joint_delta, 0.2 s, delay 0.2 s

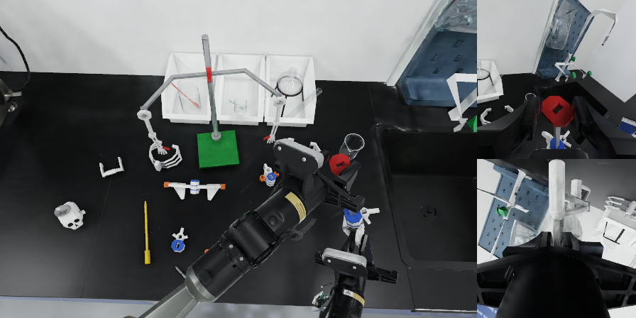R joints 33 89 -25 67 -63 -53, 346 -274 150, 90 -38 -20, 28 86 -42, 8. L joints -49 123 -130 6 24 -32, 426 -178 357, 69 -70 -19, -60 -70 39, 40. Camera 170 -13 839, 47 2 -88, 4 -100 0

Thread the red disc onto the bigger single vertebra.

R500500500500500500492 L501492508499494504460
